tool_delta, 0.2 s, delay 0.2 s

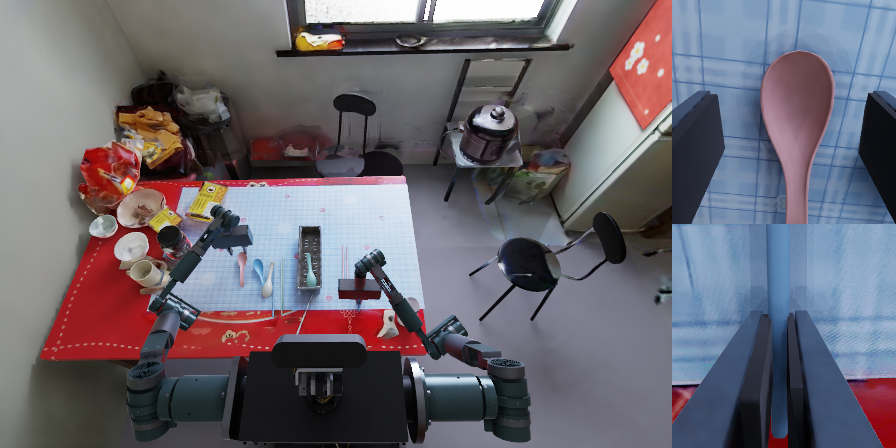R 57 1294 474, 1 100 -1, 100 -1 -3, 4. L -430 1254 674, 0 100 0, 99 0 10, 50. Camera 1320, -2 84 54, 100 2 0

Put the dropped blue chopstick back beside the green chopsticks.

R496460455532498490497 L500500500500500500499
